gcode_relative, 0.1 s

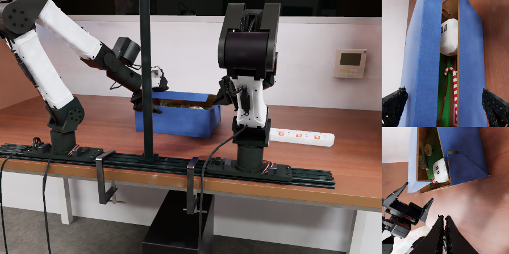R 205 -138 135, 46 73 -51, -26 -43 -86, 0. L 262 50 120, 52 -62 -58, -71 5 -70, 85. Camera -749 -257 367, 93 19 -31, 20 -98 1

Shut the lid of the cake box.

T2 G91 G1 X-0.7 Y-0.1 Z-2.9 A0.0 B0.0 C0.0 S84.8
